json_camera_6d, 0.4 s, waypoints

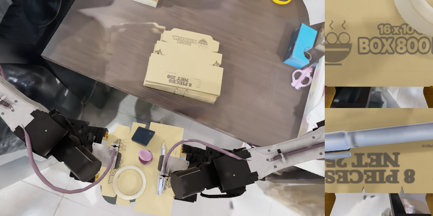R 54 190 746, -39 20 90, 18 -94 29, 94. L -182 140 739, 28 31 91, -17 95 -27, 94. Camera 867, 6 -28 -96
{"right": {"position": [0.054, 0.190, 0.746], "rotation": [-0.904, -0.272, -0.331, 0.178, -0.941, 0.288], "gripper": 0.094}, "left": {"position": [-0.182, 0.140, 0.739], "rotation": [0.945, 0.079, -0.316, -0.170, 0.947, -0.273], "gripper": 0.094}}

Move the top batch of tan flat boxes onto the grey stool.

{"right": {"position": [0.006, 0.206, 0.723], "rotation": [-0.811, -0.385, -0.441, 0.292, -0.919, 0.265], "gripper": 0.094}, "left": {"position": [-0.151, 0.175, 0.721], "rotation": [0.892, -0.037, -0.450, -0.076, 0.970, -0.230], "gripper": 0.094}}
